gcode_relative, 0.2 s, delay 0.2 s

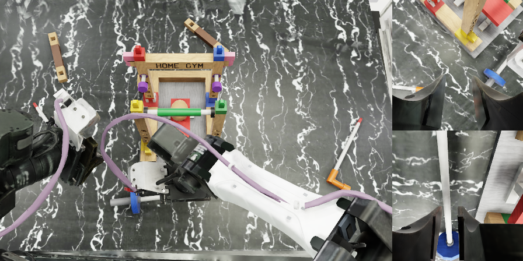R 198 -26 55, -5 25 -97, 99 14 -1, 21. L 240 164 169, 56 -53 -63, -65 -75 6, 33. Camera 61 -27 803, 34 0 -94, 4 -100 2

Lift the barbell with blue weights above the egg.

T1 G91 G1 X1.7 Y-19.1 Z10.9 A3.3 B-3.7 C-0.5 S20.0
T2 G91 G1 X-8.9 Y-3.2 Z-8.9 A3.2 B-1.1 C-2.8 S33.3
